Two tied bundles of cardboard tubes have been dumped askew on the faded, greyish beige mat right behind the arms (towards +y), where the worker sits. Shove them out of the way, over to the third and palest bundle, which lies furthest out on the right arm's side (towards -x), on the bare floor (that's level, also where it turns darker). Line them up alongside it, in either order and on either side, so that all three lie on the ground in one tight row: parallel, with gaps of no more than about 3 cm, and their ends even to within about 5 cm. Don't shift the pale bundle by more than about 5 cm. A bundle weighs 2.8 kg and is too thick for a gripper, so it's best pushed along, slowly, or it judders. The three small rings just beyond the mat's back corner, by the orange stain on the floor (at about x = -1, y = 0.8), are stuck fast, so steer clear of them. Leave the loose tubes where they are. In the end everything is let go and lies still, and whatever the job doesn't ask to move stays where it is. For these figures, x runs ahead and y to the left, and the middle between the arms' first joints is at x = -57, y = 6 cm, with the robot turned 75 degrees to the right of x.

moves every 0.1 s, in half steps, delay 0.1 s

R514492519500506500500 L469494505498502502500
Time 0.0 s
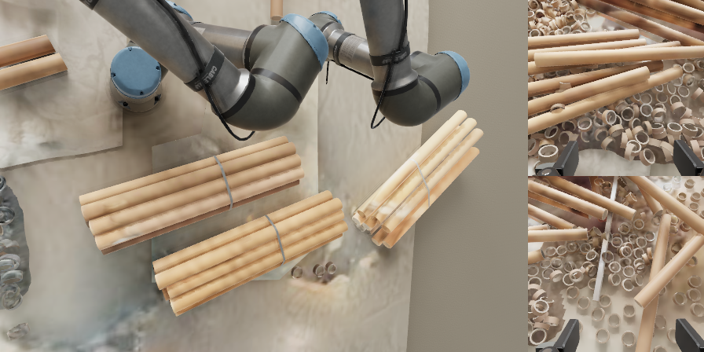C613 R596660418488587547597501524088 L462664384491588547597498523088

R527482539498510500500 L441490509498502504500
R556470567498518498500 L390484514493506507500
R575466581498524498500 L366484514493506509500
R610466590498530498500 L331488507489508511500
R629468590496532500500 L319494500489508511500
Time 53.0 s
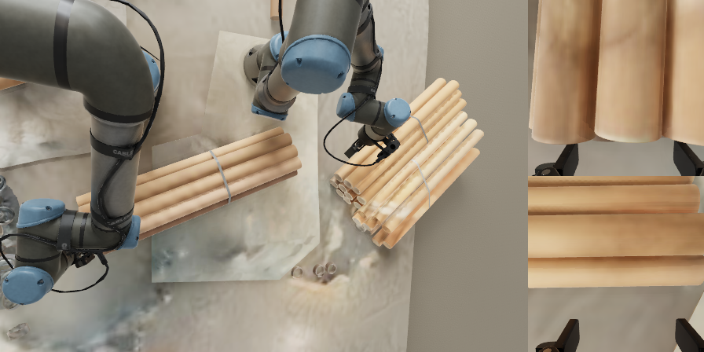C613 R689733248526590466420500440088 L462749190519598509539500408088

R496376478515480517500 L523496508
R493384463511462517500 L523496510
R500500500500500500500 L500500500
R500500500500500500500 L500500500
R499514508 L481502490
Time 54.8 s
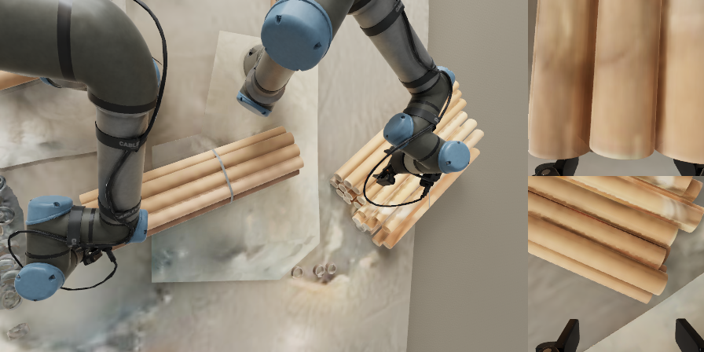C613 R685697234521597489456499410088 L466748191519598508539501408088

R459398438505440494500 L523496508498502500500
R453400444503442490500 L523496508
R449398445501444488500 L523498508
R446404451499450486500 L523498508
R448408455497454484500 L523498510
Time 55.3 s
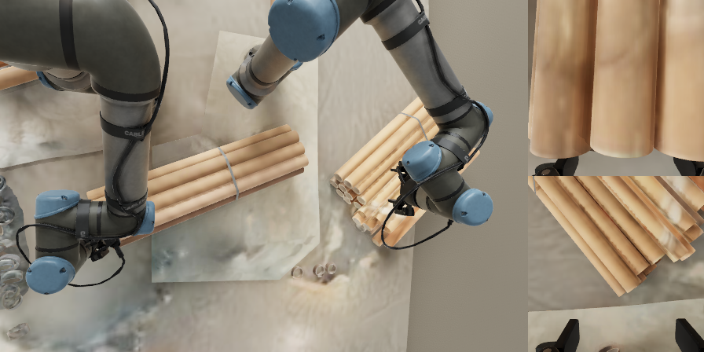C613 R674674220529596503501503400088 L471748193518598507538500408088

R459428468497464486500 L523496510
R468446475497472490500 L523496510
R485474489499486494500 L523496508
R494488495500494498500 L525498508
R500500500 L523498508
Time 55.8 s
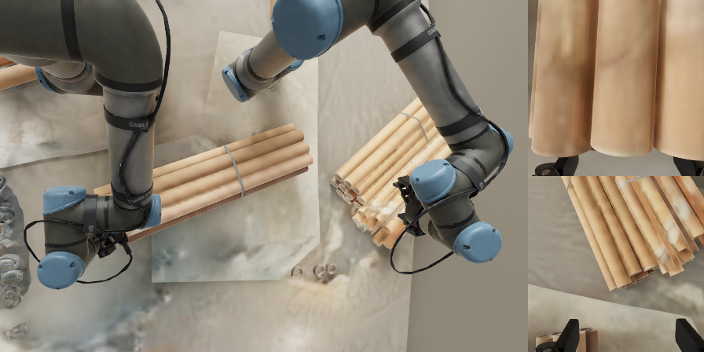C613 R667661214536593509524500403088 L476747195518598507538500408088

L523498508
L523496508
L525496508
L525496508
L523498508
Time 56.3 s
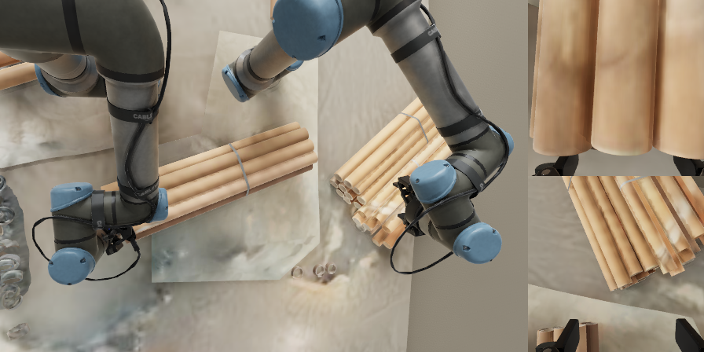C613 R667661214536593509524500403088 L480747196518598507538500408088

L524498506
L524498506
L526498506
L523498508
L524496506
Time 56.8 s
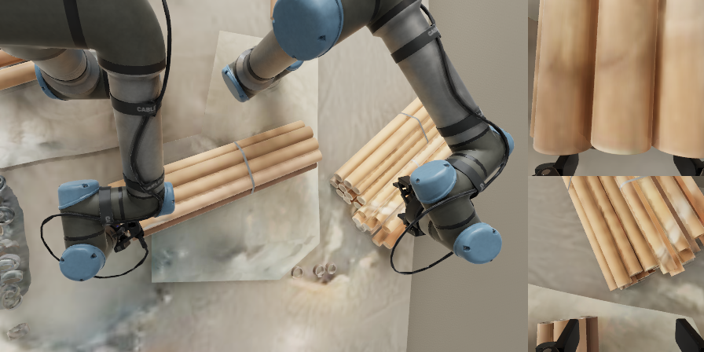C613 R667661214536593509524500403088 L485747198518598507538500408088

L524496506
L526496506
L525498508
L525498508
L524498506
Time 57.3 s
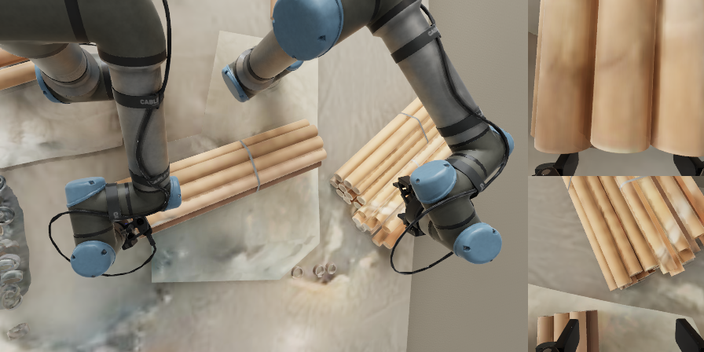C613 R667661214536593509524500403088 L490746199518598507538500408088

L524496506
L524496506
L526496506
L526498506500498498500
L526498504
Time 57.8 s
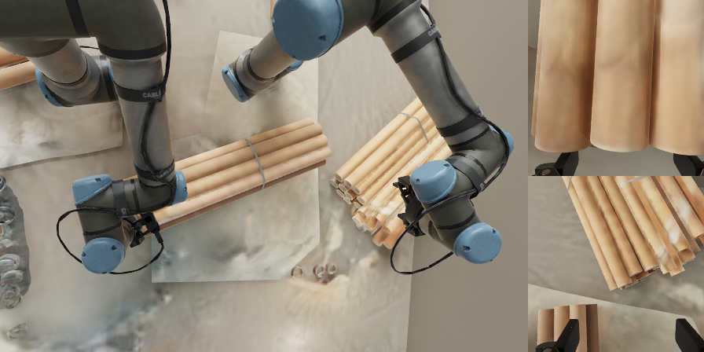C613 R667661214536593509524500403088 L494745200518598507538500408088

L524498504
L524496506
L524496506
L526496506
L526498506502498500500
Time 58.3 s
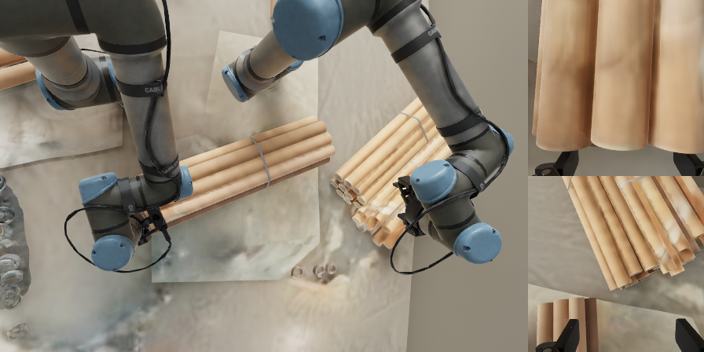C613 R667661214536593509524500403088 L500745201519598508539500408088

L526498506
L524498506
L524496504
L524496504498498498500
L526496506
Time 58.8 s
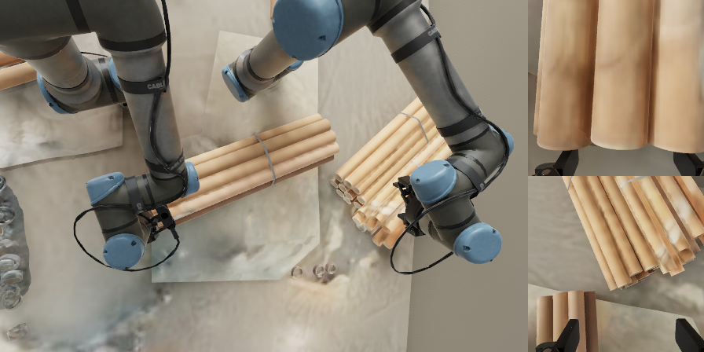C613 R667661214536593509524500403088 L504745202518598508539500408088

L526496506
L518498504
L508500503
L504500500
hold
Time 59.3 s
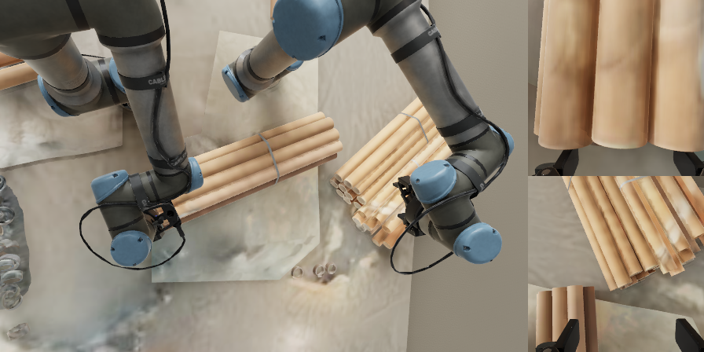C613 R667661214536593509524500403088 L507744203519598508540499408088

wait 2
L510498503
L518498506
L526498506502498500500
L526498506
L526496506
L526496506
L526496506
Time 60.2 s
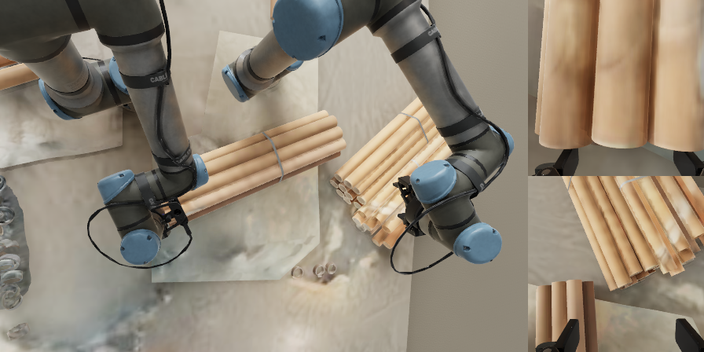C613 R667661214536593509524500403088 L512744204518598509541500409088

L524498506
L526498506
L526496506500498498500
L526496506
L524496506
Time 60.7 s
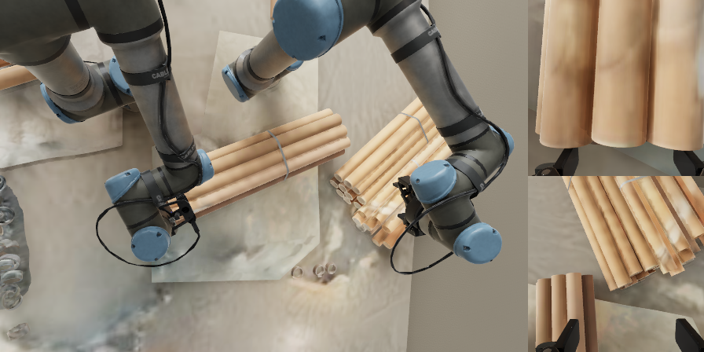C613 R667661214536593509524500403088 L517743205519598509541500409088

L526496506
L526496506
L526496504500498500500
L526496504
L526498506
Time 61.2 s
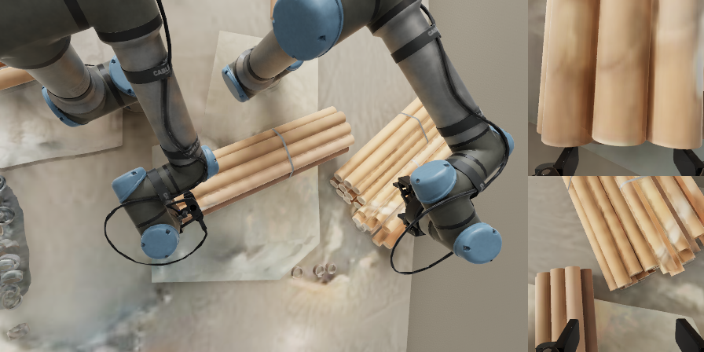C613 R667661214536593509524500403088 L522743206518598509542501409088

L526496506500498498500
L526496506
L526496506
L526496504
L526496506498498500500
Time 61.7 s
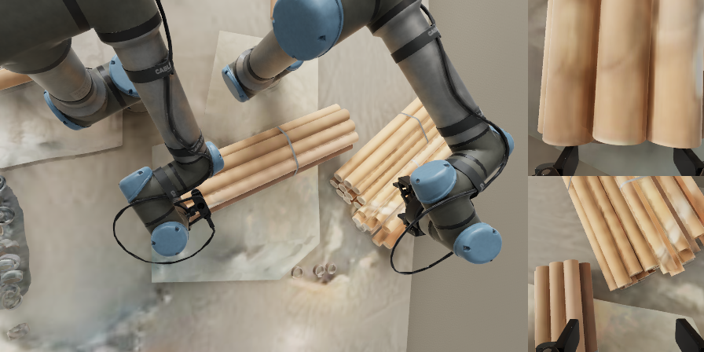C613 R667661214536593509524500403088 L527742207519598509543501410088

L526496506
L526496506
L524496504
L526496506500498498500
L526496506
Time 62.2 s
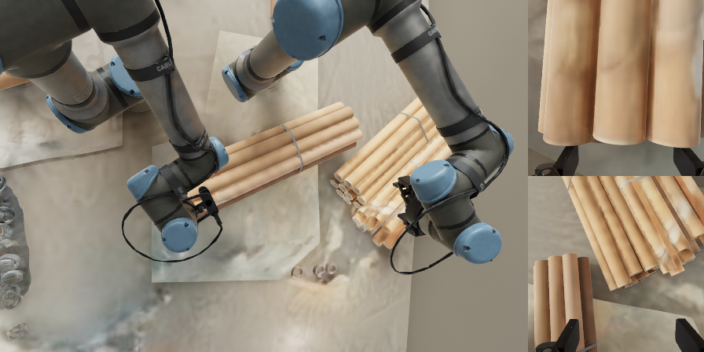C613 R667661214536593509524500403088 L532742209518598509543500410088

L528496504
L526496504500498500500
L528494504
L526494506
L526496506
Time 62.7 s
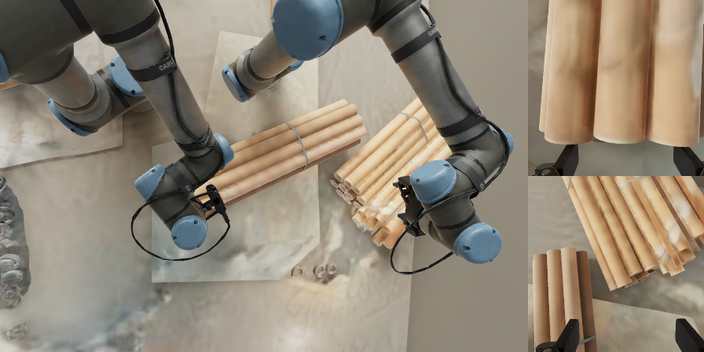C613 R667661214536593509524500403088 L537742210518598509544500410088

L526496506500498498500
L526496504
L528496504
L528496504500498500500
L528494504
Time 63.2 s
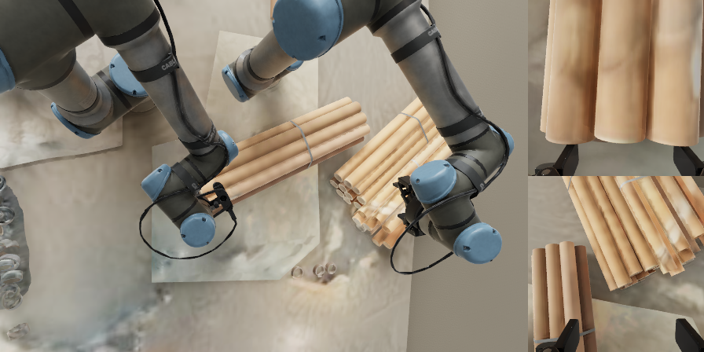C613 R667661214536593509524500403088 L542741211518598509545500411088

L526494506
L526496506
L526496506500498498500
L526496504
L526494504
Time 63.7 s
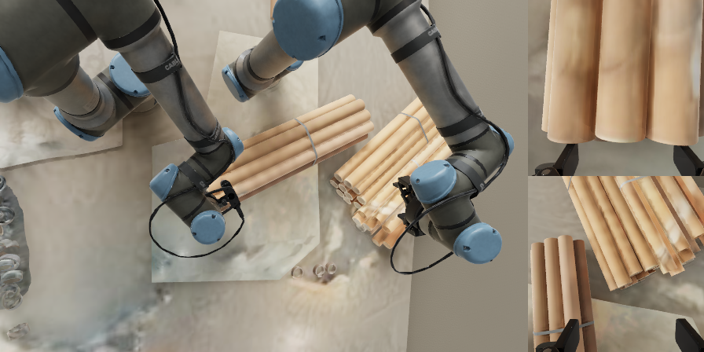C613 R667661214536593509524500403088 L547741213518598510546500411088

L528496506500498498500
L528496506
L528496506
L528494506500498500500
L526494506
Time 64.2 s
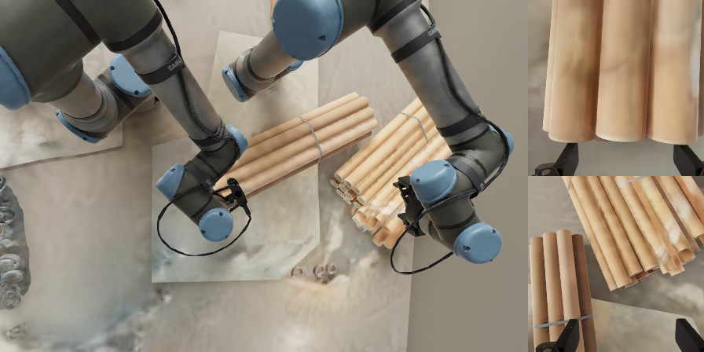C613 R667661214536593509524500403088 L552740214518598510547500412088

L526496506
L518498504
L512498501
L506498501
L504498500
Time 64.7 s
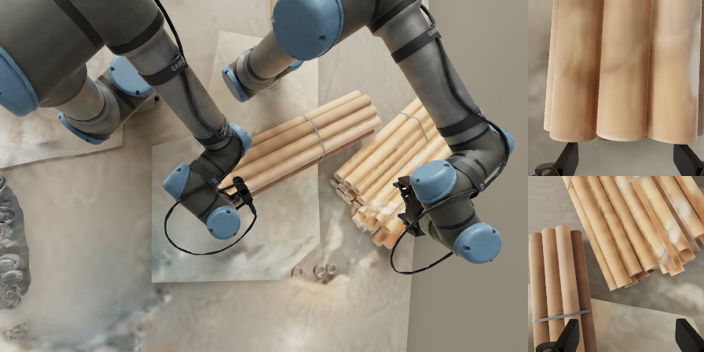C613 R667661214536593509524500403088 L555740215518598510547501412088

L504498500
L504498500
L504498500
L504498500
L504498500
L504498500
L504498500
L504498500
L504498500
R483512490498500500500 L491484493
R466524479496498502500 L475470484
R435544462496496504500 L468434479
R418554452493496505500 L471408483
R397568445495496506500 L468386473
R389572444493494507500 L459384460
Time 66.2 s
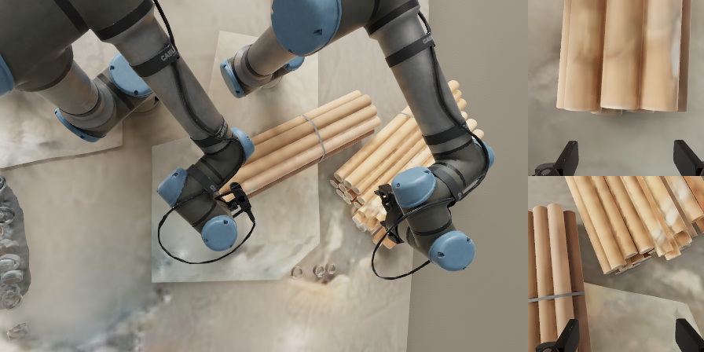C613 R652670206533594506527497404088 L549725211518598510547501412088

R378574449495492508500 L436414430498498500500
R377574457493492507500 L417446414
R372574466495494506500 L400472405
R372576472497494506500 L396472410498502502500
R369574482497494506500 L389476420
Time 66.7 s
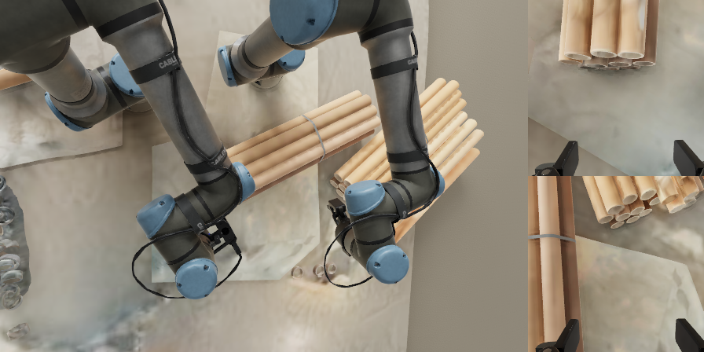C613 R624687196528596504532495405088 L530711193518598509548500412088

R371574488497492508500 L384476425
R370572498497492506500 L379480433
R369574504499492506500 L375480437
R366572514501494506500 L370482448
R368570520501494506500 L370482454502500500500
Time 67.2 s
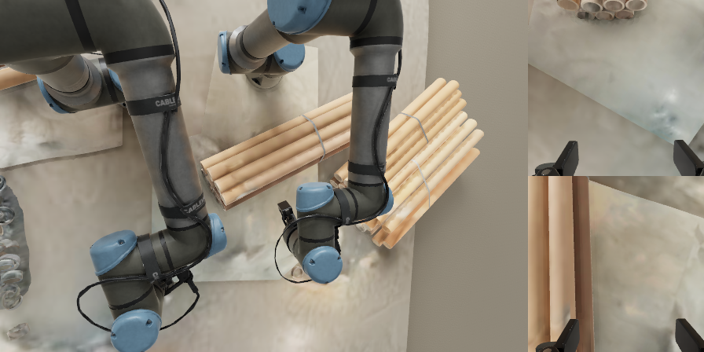C613 R597702195524597505537495407088 L505707179517598509547499412088

R371568531502492504500 L367484466
R372568539502492504500 L366486470
R375568549502492504500 L375488479500500498500
R377570553502492502500 L389490484
R391566554504492502500 L419492491
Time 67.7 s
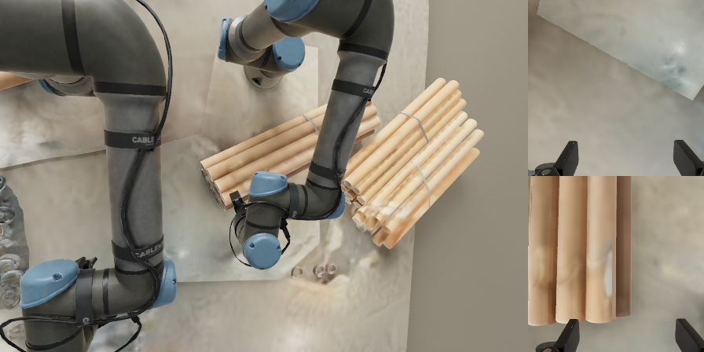C613 R567717203520598507543498410088 L475704171518598510547500412088

R403560550504492502500 L438494492
R430544540 L470498495
R447534529 L486498499
R474518516
R489510507
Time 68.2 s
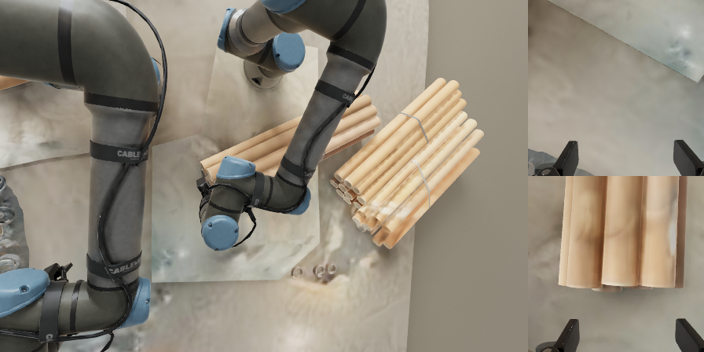C613 R549728212518598509546500411088 L465703170518598510547500412088

hold
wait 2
R500520500
R498538500
R498560502
R496568502
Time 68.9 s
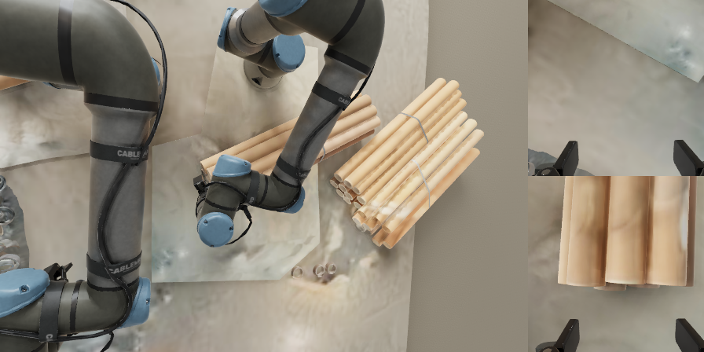C613 R548733213518598509546500411088 L465703170518598510547500412088

R498576502
R500576502
R513556507
R523538512
R527514510
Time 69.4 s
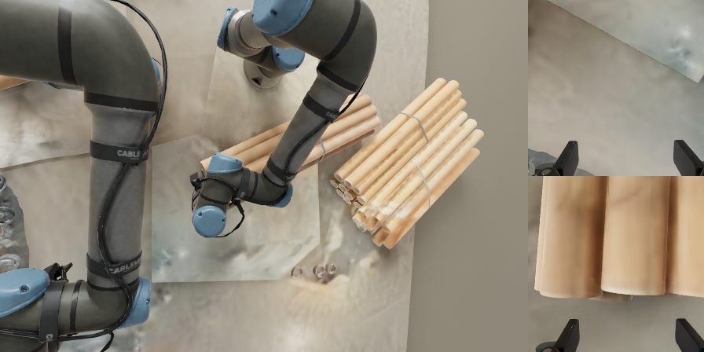C613 R549749214518598509546500411088 L465703170518598510547500412088

R521502508
R519492508
R519494508
R523494508500498498500
R526496506
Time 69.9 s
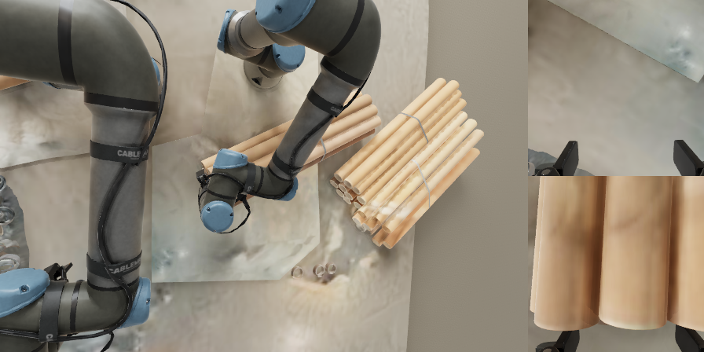C613 R554749216518598509546500411088 L465703170518598510547500412088

R525496508
R500500500
R500500500
R475504492
R488500497
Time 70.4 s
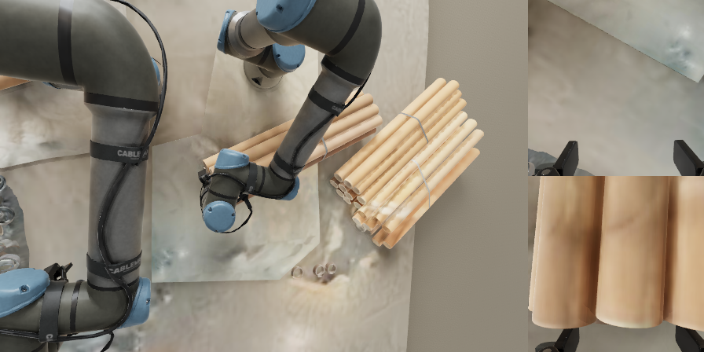C613 R555749216519598510547500412088 L465703170518598510547500412088

R492500497
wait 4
R508498503
R515498507500502502500
R523496510
R523496508
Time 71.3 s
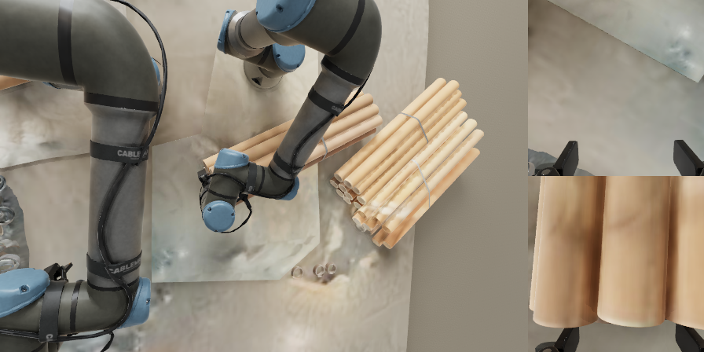C613 R555749216518598509546500411088 L465703170518598510547500412088

R525498508
R525498508
R527498508
R527498508
R528498506500498500500
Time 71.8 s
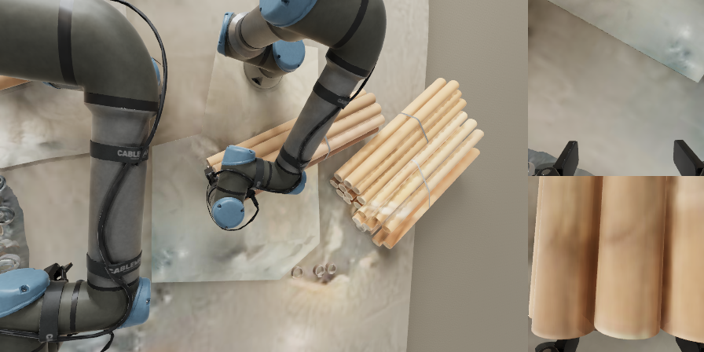C613 R560748218518598509546500411088 L465703170518598510547500412088

R528498506
R528498506
R527498508
R527498508
R527498508
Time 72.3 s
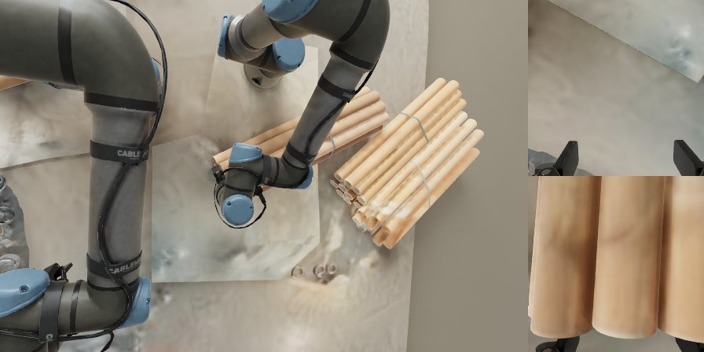C613 R565748219517598509547500412088 L465703170518598510547500412088

R527498508500498498500
R527498508
R527498508
R527498508
R527498508500498500500
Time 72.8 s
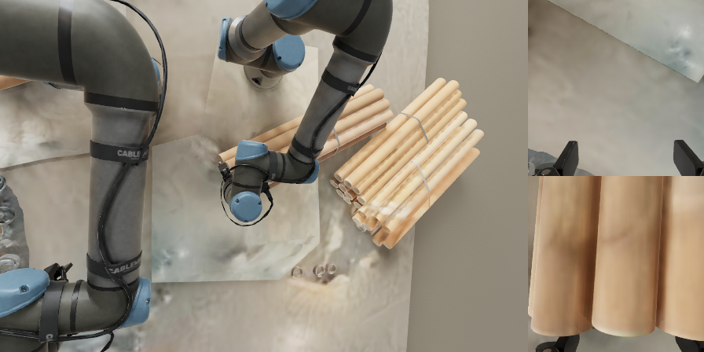C613 R571747221518598509548500412088 L465703170518598510547500412088

R527498508
R500500500
R500500500
R472502494
R488500497
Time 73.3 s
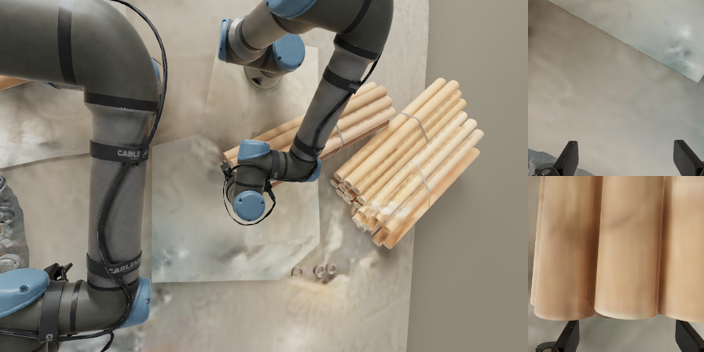C613 R572747221518598509549500413088 L465703170518598510547500412088

R492500497
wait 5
R508500505500502500500
R513500507
R521498510
R521498508
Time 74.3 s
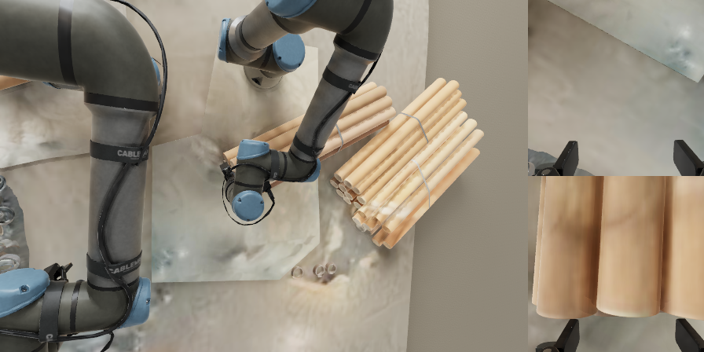C613 R572747222517598509548500412088 L465703170518598510547500412088

R521498508
R522498506
R524498506
R525498508
R525498508502500498500
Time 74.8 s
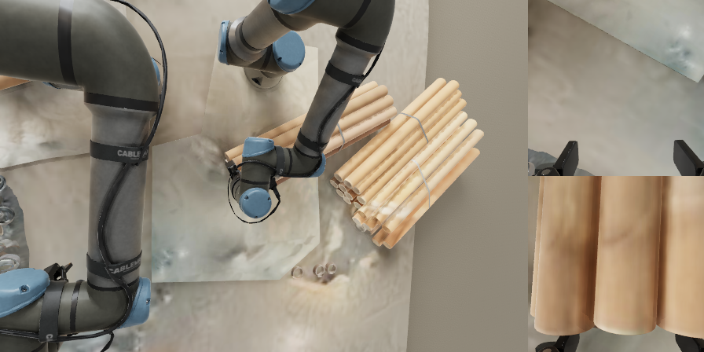C613 R576747223517598509548500412088 L465703170518598510547500412088

R525498508
R527498508
R525498508
R526498506
R526498506500498498500
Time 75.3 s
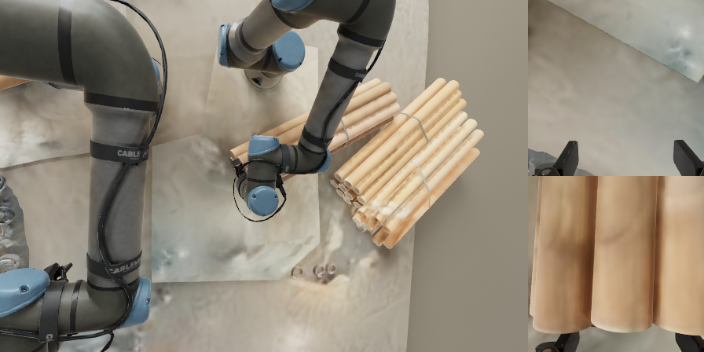C613 R581746224517598510548500412088 L465703170518598510547500412088

R526498506
R525498508
R525498508
R525498508
R525498508500498500500
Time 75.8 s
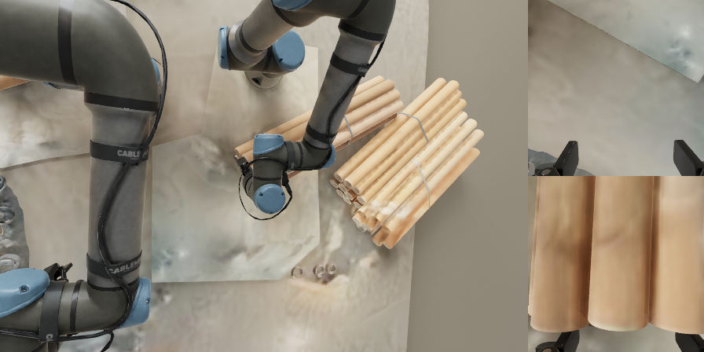C613 R586746226518598510549500413088 L465703170518598510547500412088

R525498508
R525498508
R523498508
R525498510
R525498508500498498500
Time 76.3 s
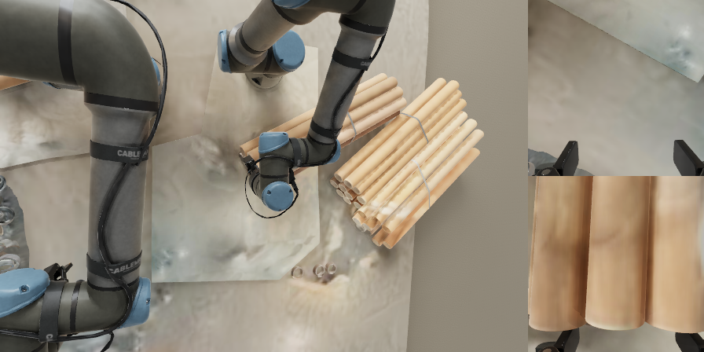C613 R591746227517598510549500413088 L465703170518598510547500412088

R525498508
R525498508
R525498510
R525498508
R523498508500498500500
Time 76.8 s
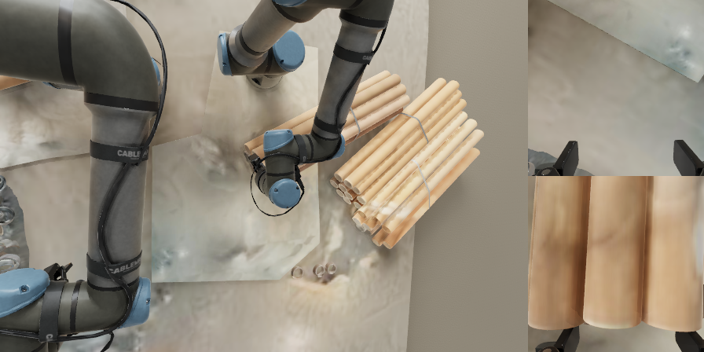C613 R595745229518598510550500413088 L465703170518598510547500412088

R525498508
R525498508
R525498508
R523498508502498498500
R523498510
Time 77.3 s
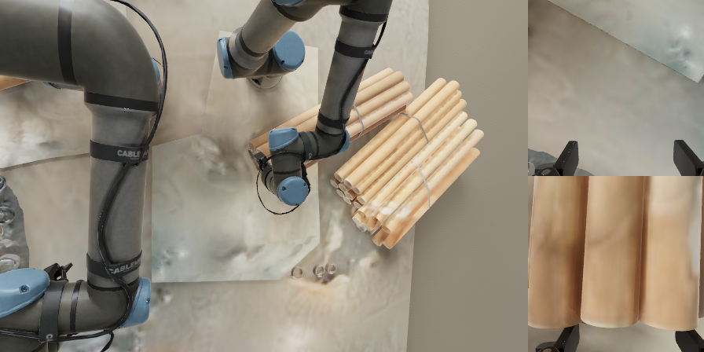C613 R600745230517598510551500414088 L465703170518598510547500412088

R525498510
R525498508
R525498508
R523500510500498500500
R525498510
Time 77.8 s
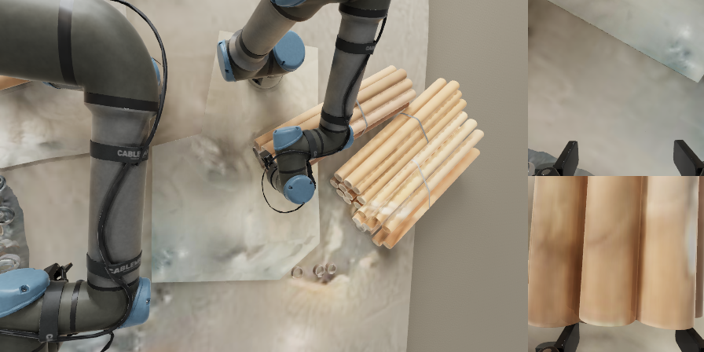C613 R605744232517598511552501414088 L465703170518598510547500412088

R523498508
R525498508
R523498510
R525498510500498498500
R523498510
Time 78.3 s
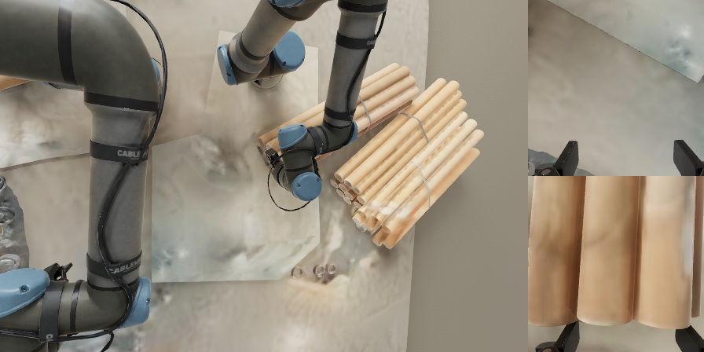C613 R610744233517598511553501415088 L465703170518598510547500412088

R525498510
R523498510
R518500506
R510500503
R504500502
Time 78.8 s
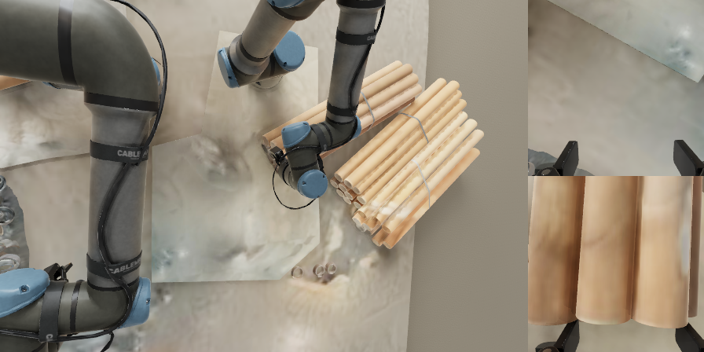C613 R614743235517598511553500415088 L465703170518598510547500412088

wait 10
R490500497
R477500492
R468504501
R471506513500502500500
R484516519
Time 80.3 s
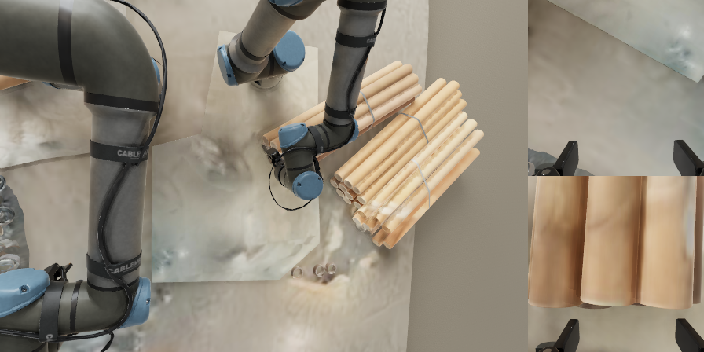C613 R610744234518598512553500415088 L465703170518598510547500412088

R495524512
R509518511
R515506511
R521496512
R521498512
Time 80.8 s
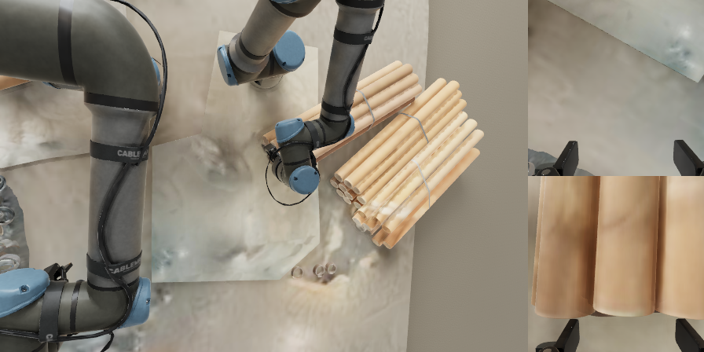C613 R610746237518598511552500415088 L465703170518598510547500412088

R521496510
R521496510
R523496510
R525496510
R523496510
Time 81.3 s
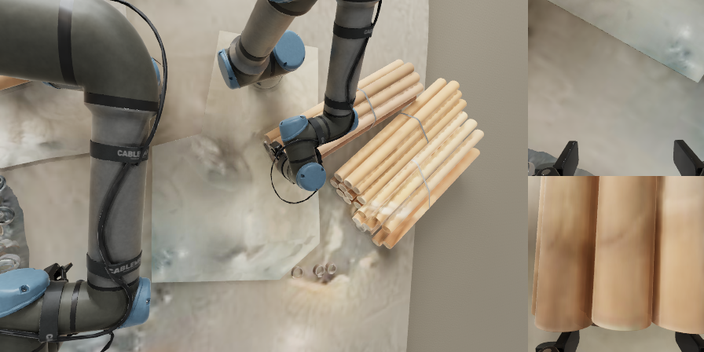C613 R614746239517598511552500415088 L465703170518598510547500412088

R523496510
R523498510500498500500
R525498508
R525496510
R523496510
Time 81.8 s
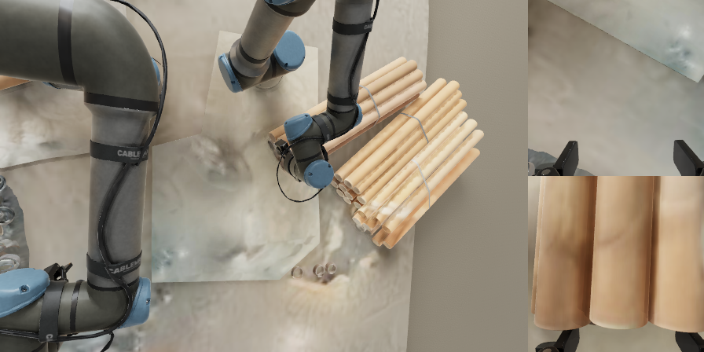C613 R619745241517598511553500415088 L465703170518598510547500412088

R523496510500498498500
R523498510
R523496510
R523496510
R523496510
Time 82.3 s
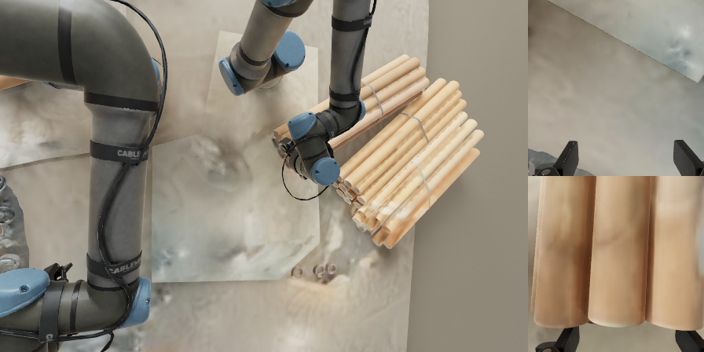C613 R624744242517598511554500416088 L465703170518598510547500412088

R523498510500498500500
R523498510
R523496510
R517498508
R510498505
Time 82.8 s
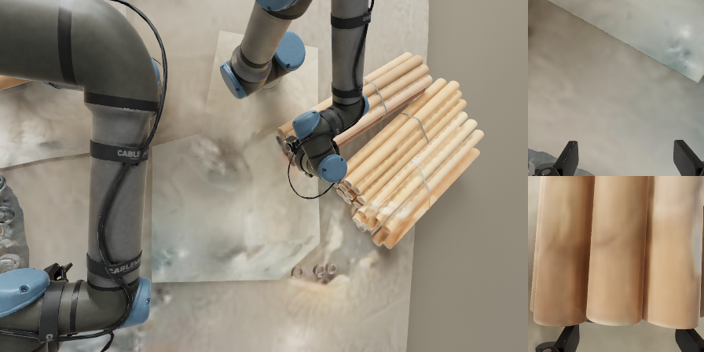C613 R628743244517598511555500416088 L465703170518598510547500412088

hold
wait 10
R486500499
R470500497
R461502511
R466502525502502498500
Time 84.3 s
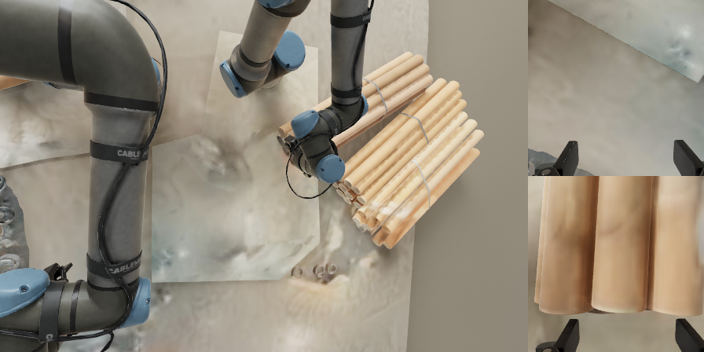C613 R626743244517598511555500416088 L465703170518598510547500412088

R477512532
R487520529
R504516520
R515504515
R521496512
